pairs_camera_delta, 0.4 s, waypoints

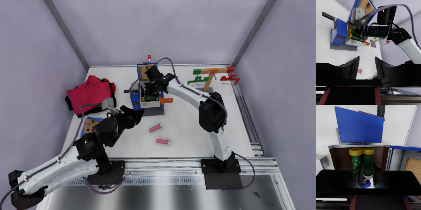R -48 -69 893, -52 17 84, -9 -98 15, 22. L -94 35 678, 38 -66 65, 67 -29 -69, 52. Camera 860, -2 -51 -86

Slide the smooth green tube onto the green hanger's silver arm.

R: position x=+0 y=-7 z=-14 rotation rx=+1.1 ry=-1.0 rz=+0.6 grip=-22 | L: position x=+48 y=-25 z=-8 rotation rx=+4.2 ry=+11.0 rz=-18.8 grip=+1
